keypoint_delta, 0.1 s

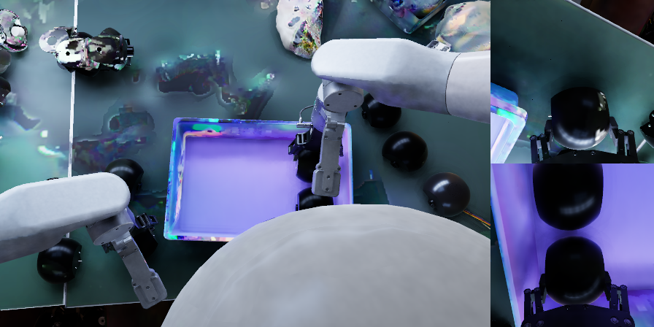R 142 848 258, -1 98 -17, -100 -1 3, 68. L -222 856 95, -7 100 -4, -85 -8 -52, 70. Camera 899, 0 96 27, 100 0 0

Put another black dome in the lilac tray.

R501507500464499501537500499 L492503492519507511511493508
